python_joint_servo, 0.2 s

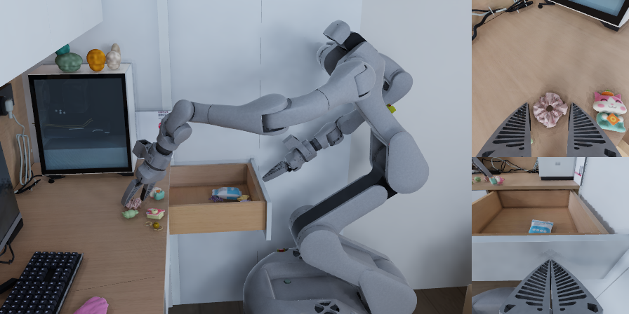R joints -132 2 3 -138 1 -1 3, 221 -243 -54, 82 0 -57, -1 -100 -1, 0. L joints -22 31 75 -67 -54 55 -14, 737 98 32, 46 -28 -84, -68 -72 -14, 75. Camera 561 1720 768, -10 -93 -34, -99 11 0
right.servo_j([-2.304, 0.039, 0.048, -2.408, 0.014, -0.013, 0.060])
right.gripper.move(0.000)
left.servo_j([-0.376, 0.538, 1.306, -1.175, -0.934, 0.964, -0.251])
left.gripper.move(0.075)

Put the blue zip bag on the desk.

left.servo_j([-0.373, 0.543, 1.301, -1.183, -0.938, 0.966, -0.247])
left.gripper.move(0.078)
